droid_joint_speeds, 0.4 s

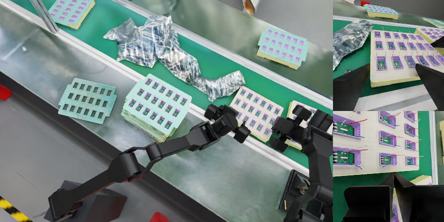R joints -9 139 112 -29 -20 -87, 592 -339 29, 55 26 -79, 83 -18 52, 0. L joints -44 156 126 1 -14 -19, 544 -153 40, 79 -41 -46, -38 -91 18, 84. Camera 141 3 855, 36 13 -92, 37 -93 2

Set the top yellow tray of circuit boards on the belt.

[-0.04, 0.01, 0.02, -0.01, 0.00, 0.01, 1.00, 0.03, 0.00, -0.04, 0.01, 0.00, 0.01, 0.04]
